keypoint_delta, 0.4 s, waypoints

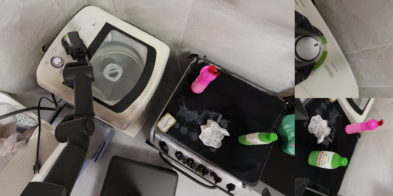R 452 653 -111, -6 57 82, 100 -1 8, 108. L -427 856 582, -50 41 77, 87 22 44, 58. Camera 899, 0 96 28, 100 0 0

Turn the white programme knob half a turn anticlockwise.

L499499500519506508483497491
